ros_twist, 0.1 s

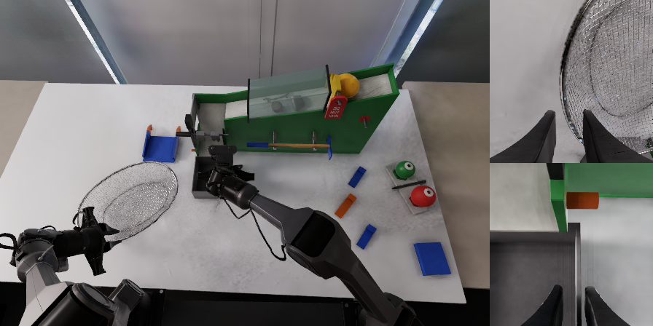R 385 97 50, 50 2 -87, 4 -100 0, 18. L 156 378 107, 30 -23 -92, 91 35 21, 22. Camera 3 0 875, 46 5 -89, 6 -100 -2

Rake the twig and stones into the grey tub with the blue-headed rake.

right_twist: {linear: {x: 0.000, y: 0.000, z: 0.000}, angular: {x: 0.00, y: 0.00, z: 0.00}}
right_gripper: {position: 0.018}
left_twist: {linear: {x: 0.000, y: 0.000, z: 0.000}, angular: {x: 0.00, y: 0.00, z: 0.00}}
left_gripper: {position: 0.022}
